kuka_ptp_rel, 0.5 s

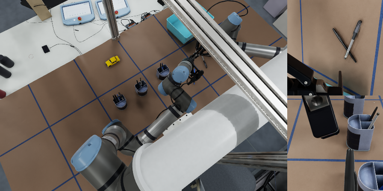R joints 55 -89 107 -18 143 0, 388 -311 268, 1 71 -70, 100 -2 0, 9. L joints -18 -149 -96 -117 -88 89, 366 -232 331, 33 -67 -67, 0 71 -71, 36. Camera 61 329 1361, 25 -17 -95, -56 -83 0

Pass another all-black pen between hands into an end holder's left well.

R: PTP_REL {A1 -0.61, A2 -0.09, A3 2.39, A4 -2.30, A5 -0.61, A6 0.00}
R: GRIP(0.0)
L: PTP_REL {A1 -0.05, A2 -1.02, A3 2.97, A4 -1.96, A5 -0.04, A6 0.00}
L: GRIP(35.8)
